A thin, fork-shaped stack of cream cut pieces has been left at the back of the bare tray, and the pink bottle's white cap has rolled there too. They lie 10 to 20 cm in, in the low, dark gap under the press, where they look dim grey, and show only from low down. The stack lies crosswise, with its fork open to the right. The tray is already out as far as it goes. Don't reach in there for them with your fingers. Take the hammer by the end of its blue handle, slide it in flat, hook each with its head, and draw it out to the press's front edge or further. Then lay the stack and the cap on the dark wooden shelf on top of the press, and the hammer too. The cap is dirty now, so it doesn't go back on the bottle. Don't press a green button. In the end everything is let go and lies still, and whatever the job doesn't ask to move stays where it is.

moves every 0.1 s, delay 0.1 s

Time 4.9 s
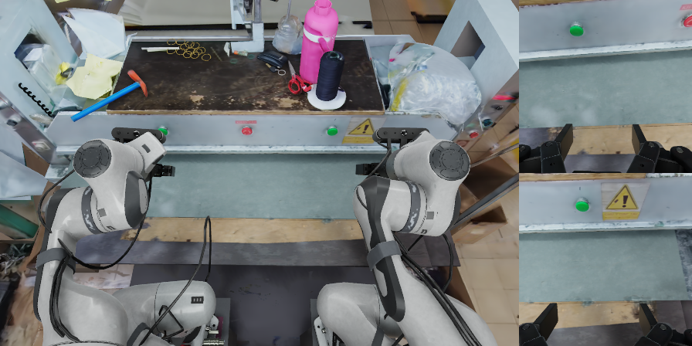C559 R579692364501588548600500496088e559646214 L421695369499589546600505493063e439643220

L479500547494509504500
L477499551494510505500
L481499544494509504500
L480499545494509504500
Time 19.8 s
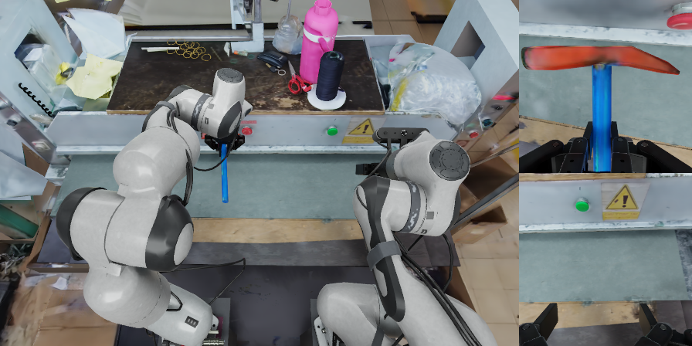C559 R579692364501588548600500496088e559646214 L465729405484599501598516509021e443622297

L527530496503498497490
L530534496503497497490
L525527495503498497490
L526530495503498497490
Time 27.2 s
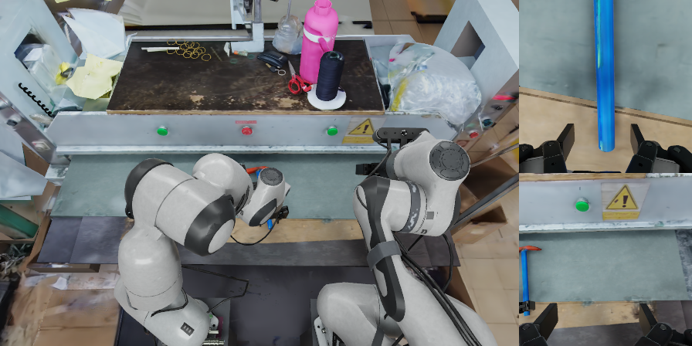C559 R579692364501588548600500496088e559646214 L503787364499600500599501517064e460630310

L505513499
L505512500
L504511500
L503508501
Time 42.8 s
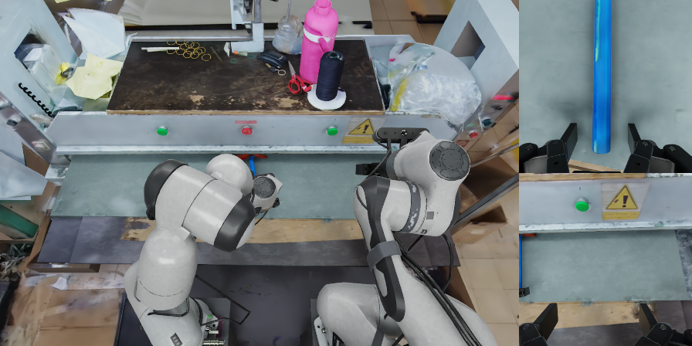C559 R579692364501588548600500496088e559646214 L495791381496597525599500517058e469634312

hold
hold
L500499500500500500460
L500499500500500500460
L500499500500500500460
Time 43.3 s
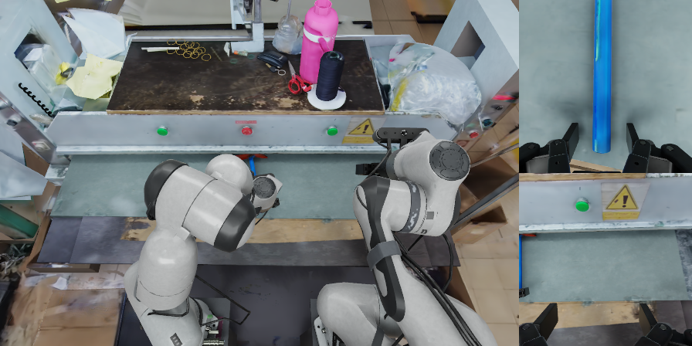C559 R579692364501588548600500496088e559646214 L495791381496597525599500517051e469634312

L500499500499500500460
L498500499499500501463
L497501499499500501472
L498501498499500501479
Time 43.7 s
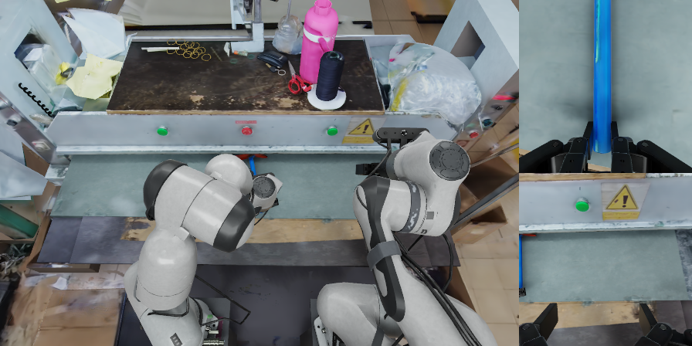C559 R579692364501588548600500496088e559646214 L495790381497597526599499517021e469634312

L498501498499500501479
L498501498499500501479
L498501498
L498501498
L498501498
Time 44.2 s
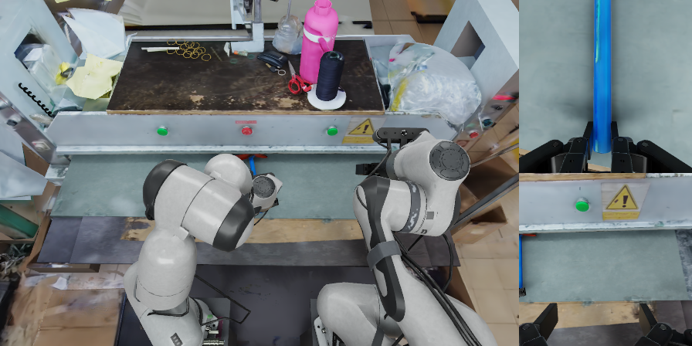C559 R579692364501588548600500496088e559646214 L495790381497597525599499517021e468634312

L498501498
L498501499
L498501499
L498501499
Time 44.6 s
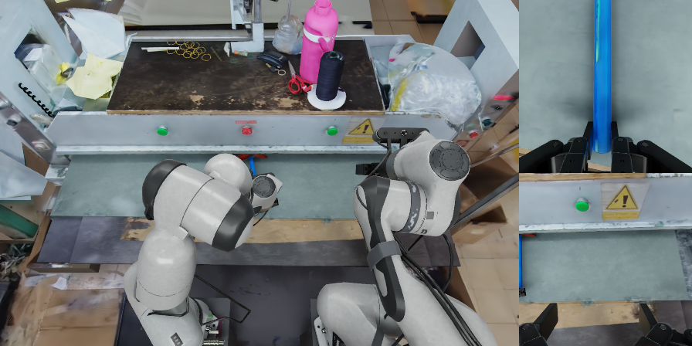C559 R579692364501588548600500496088e559646214 L495790381496597525599500517021e468634312

L499501499
L499501500
hold
hold
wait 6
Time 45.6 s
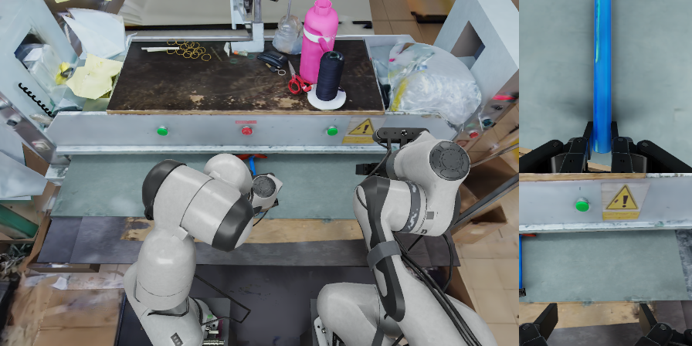C559 R579692364501588548600500496088e559646214 L495790381496597525599500517021e468634312

L500495507497500499490
L501488515495500499490
L503487529495500499490
L506486542
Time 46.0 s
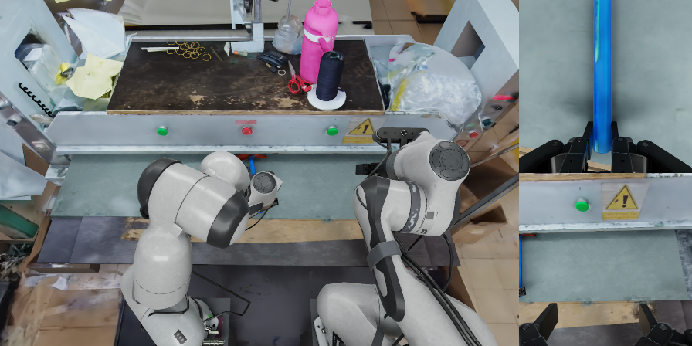C559 R579692364501588548600500496088e559646214 L494790381495598520599502516021e465634314

L511487554
L515488560503500497490
L518492563504500497490
L520494564504500497490
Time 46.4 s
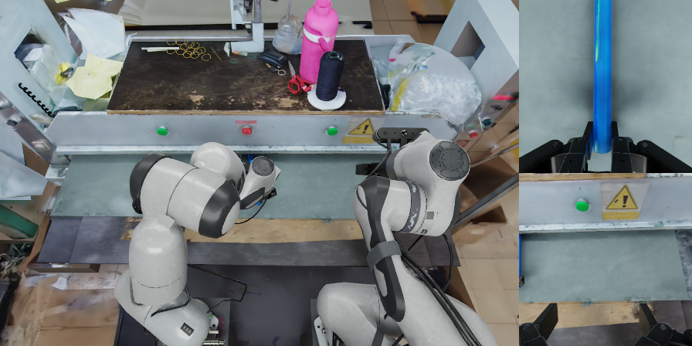C559 R579692364501588548600500496088e559646214 L493788391495598516599503516021e461635318

L520495564504500497490
L519496563504500498490
L519495561504500498490
L519495558504500498490
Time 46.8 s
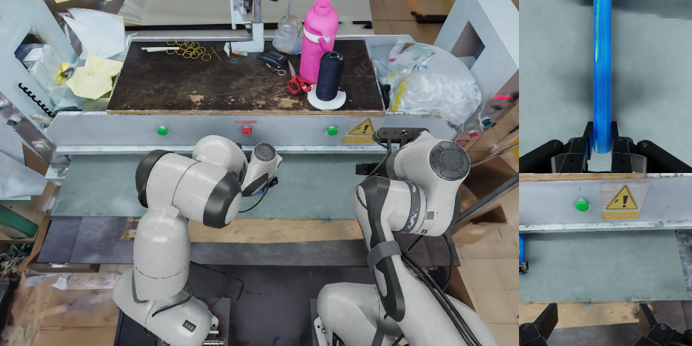C559 R579692364501588548600500496088e559646214 L495788403495599516599503516021e462639324

L525495551504500497490
L531494545504500497490
L538494536504500497490
L542493529504500498490
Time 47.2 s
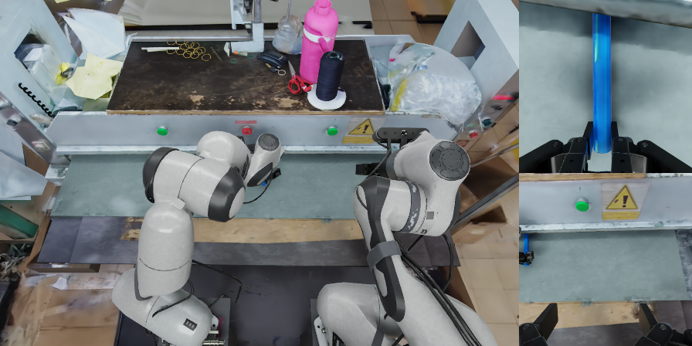C559 R579692364501588548600500496088e559646214 L499788412495599516599502517021e463643328

L543493523504500498490
L541493520505500498490
L537493518505499498490
L528492518505499498490
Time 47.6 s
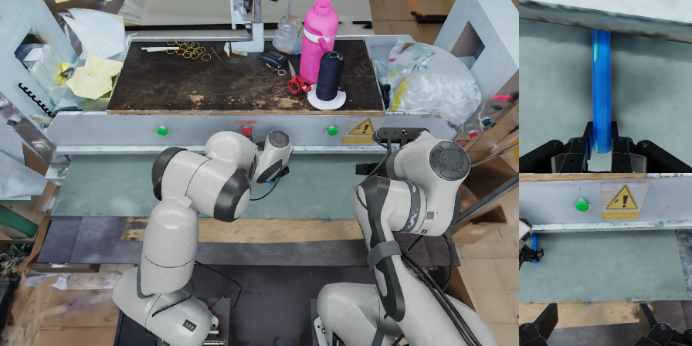C559 R579692364501588548600500496088e559646214 L508789414495599516599502515021e466646330

L524492519505498498490
L522491519505498498490
L522491519504498498490
L522491518504499498490
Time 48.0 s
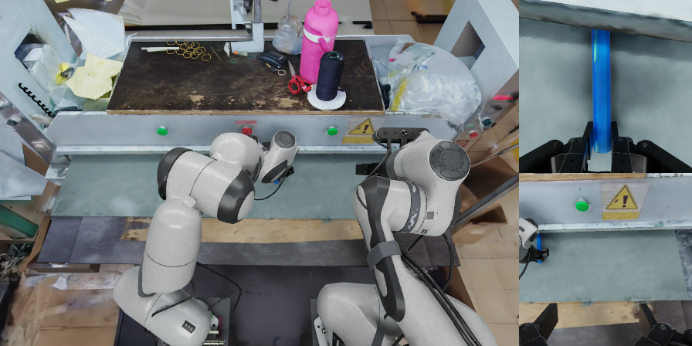C559 R579692364501588548600500496088e559646214 L512789414495599516599502515021e468647330

L523491518505499498490
L524491518505499498490
L522491517505499498490
L519491518505498498490
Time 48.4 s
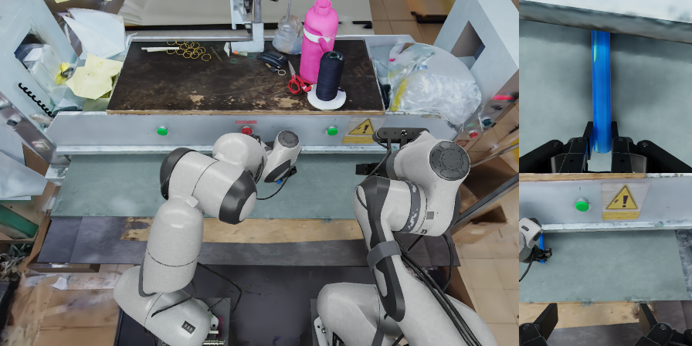C559 R579692364501588548600500496088e559646214 L515789414495599516599503515021e469648330

L516491518505498498490
L513491518505498498490
L512491518505498498490
L512491518505499498490
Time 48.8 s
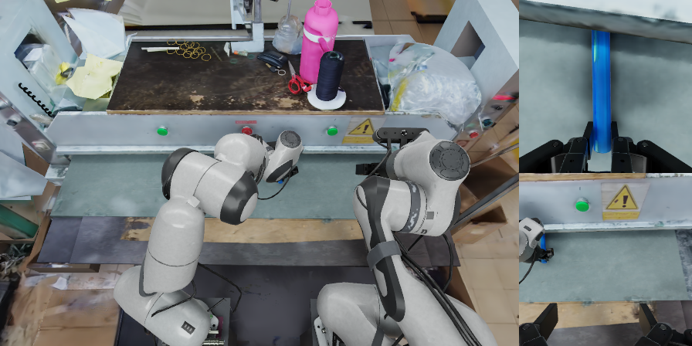C559 R579692364501588548600500496088e559646214 L516789414495599516599502515021e470648330

L511491517504499498490
L508493514504499498490
L503496509
L500499505
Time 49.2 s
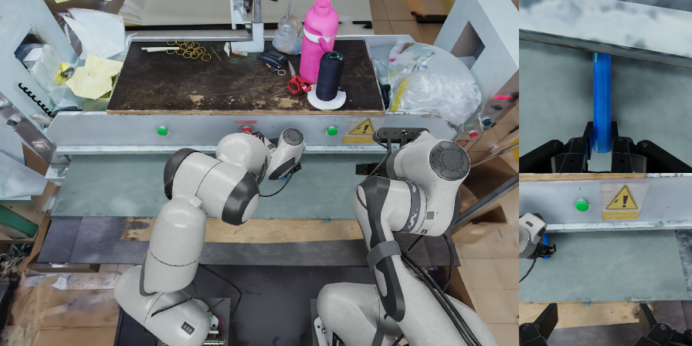C559 R579692364501588548600500496088e559646214 L519787418496598519599501516021e471649330

L499501502
hold
hold
L498501499
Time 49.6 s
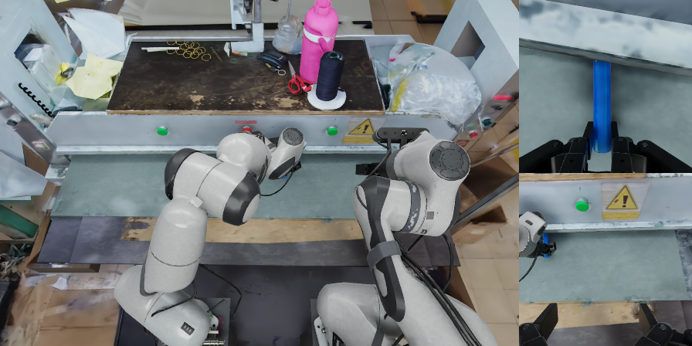C559 R579692364501588548600500496088e559646214 L519787419497598520599500517021e471649330

L498501498
L498501498
L498501498
L498501498
L498501498
L498500498
L498501487498501500490
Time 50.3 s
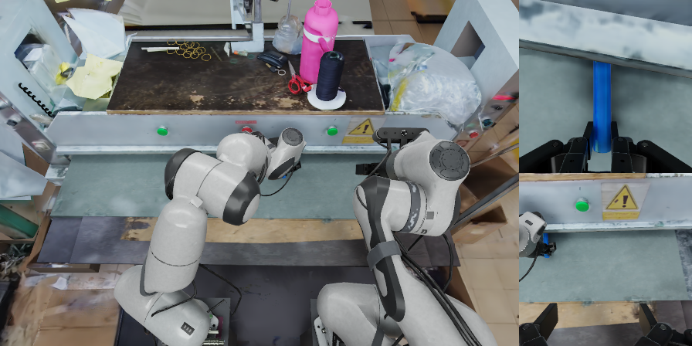C559 R579692364501588548600500496088e559646214 L519787419497598520599499517021e471649330

L497501477497502500490
L495500463497504500490
L494498452497505500490
L492494443498506501490
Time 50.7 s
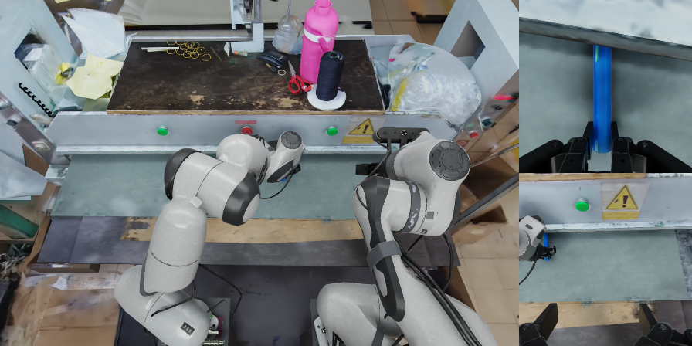C559 R579692364501588548600500496088e559646214 L519789416498598519599499516021e471648330

L490492439498506501490
L492490452499505501490
L490490452499504501490
L489490451499504501490
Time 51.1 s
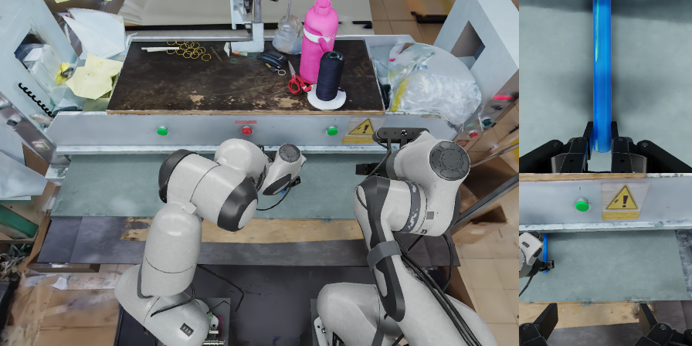C559 R579692364501588548600500496088e559646214 L518789402499598518599499510021e470643325

L490491462500503501490
L489490459500504501490
L489490455500504501490
L491490464500503501490
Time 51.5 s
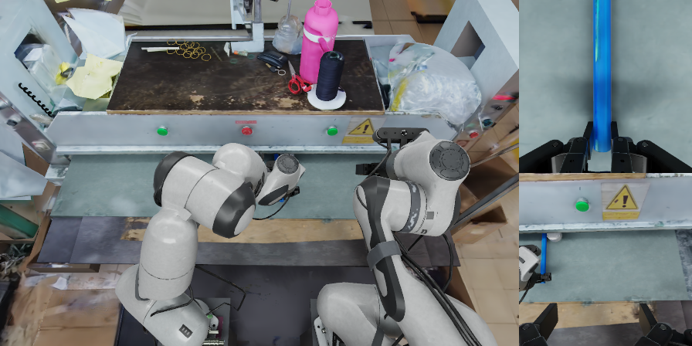C559 R579692364501588548600500496088e559646214 L516789392500598518600499506021e469640321

L490490459500504501490
L490490456500504501490
L491490465500503501490
L491490463500503501490
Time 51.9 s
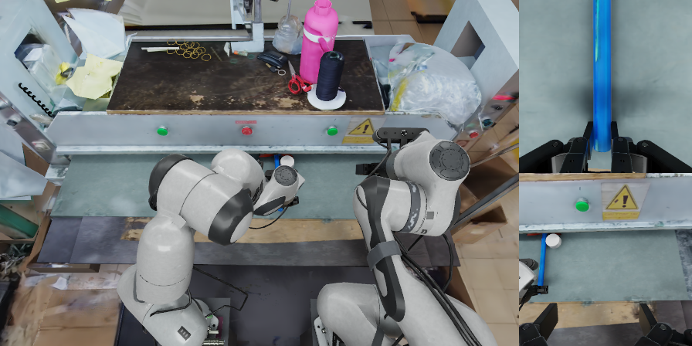C559 R579692364501588548600500496088e559646214 L515789381500598518600499502021e468636316

L491490464501504501490
L492491465501504501490
L494491473
L495490477
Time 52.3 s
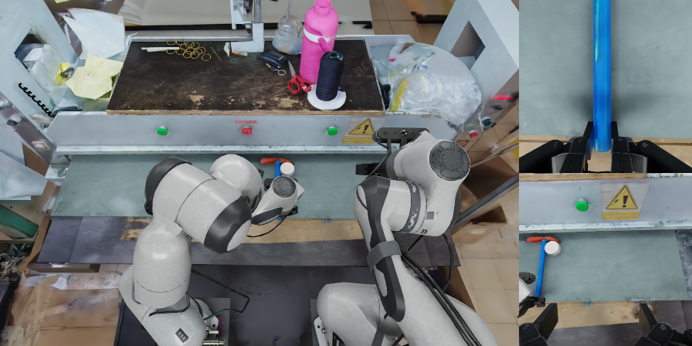C559 R579692364501588548600500496088e559646214 L514789372500598518600500499021e468634312

L495490481
L495490482500502500490
L495491483
L495491484
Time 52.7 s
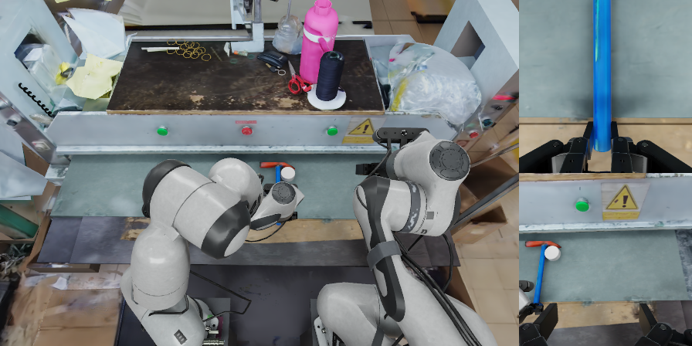C559 R579692364501588548600500496088e559646214 L513789367501599517600500497021e467633310

L496491485
L497491485501501500490
L497492486
L498492488
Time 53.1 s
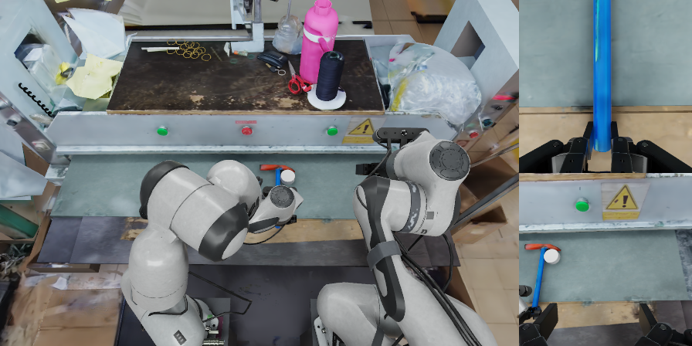C559 R579692364501588548600500496088e559646214 L512789364501599517600500496021e467632309

L498492491
L499491494
L499492496
L499492496
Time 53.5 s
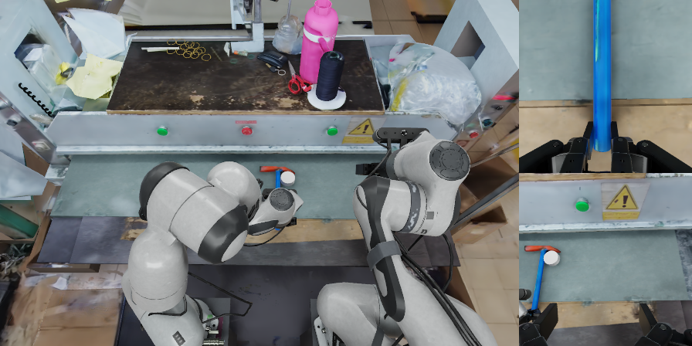C559 R579692364501588548600500496088e559646214 L512789362501598517600500496021e467631307

L499492496
L499492497
L499493498
L499495500
L499497501
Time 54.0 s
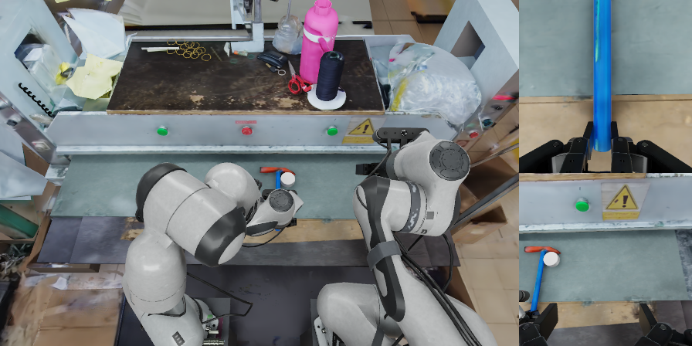C559 R579692364501588548600500496088e559646214 L512787361502598518600499496021e466630306

hold
hold
L499502501
L499502501
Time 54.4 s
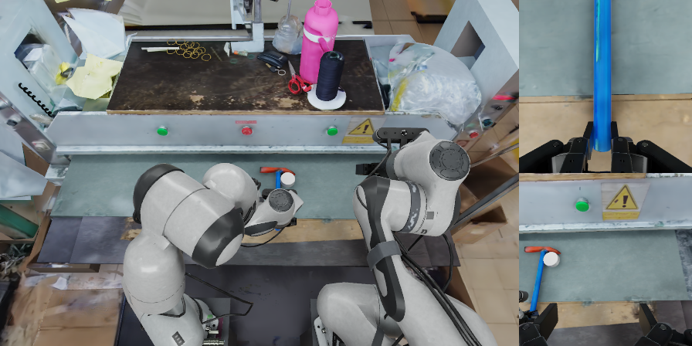C559 R579692364501588548600500496088e559646214 L512786361502598518600499496021e465630305

L499502501
L499502501
L500502501
L500502501
L500502501
L488502510
L477502519500498501490
L467502528500497500490
L460501534500497500490
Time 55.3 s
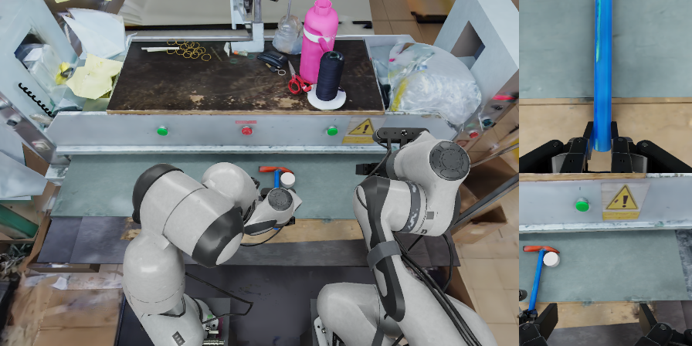C559 R579692364501588548600500496088e559646214 L509787363500598518600500497021e464630306

L458501535500497499490
L460501534500497499490
L464501533500497498490
L468501533500497497490
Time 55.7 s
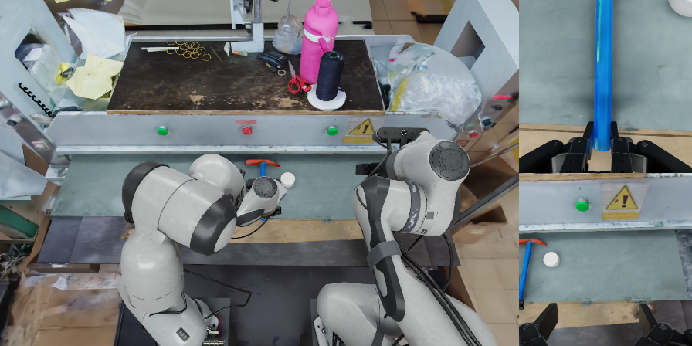C559 R579692364501588548600500496088e559646214 L496786373498598518600502501021e460630309

L474501538500497497490
L479502542500498497490
L488503547501499497490
L494504550
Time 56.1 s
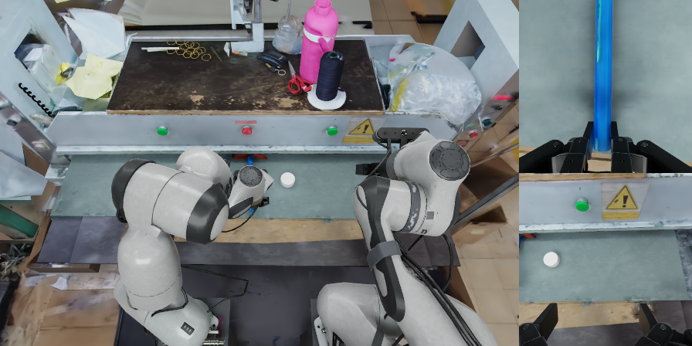C559 R579692364501588548600500496088e559646214 L486786382497598518600502505021e456630313

L502505551
L506506549
L508507541
L508509536
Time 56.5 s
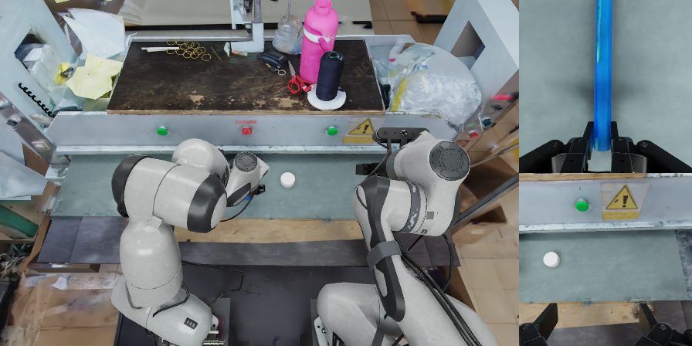C559 R579692364501588548600500496088e559646214 L483785395497598519600502506020e455632318

L508510530
L507510527
L507509524
L506508520
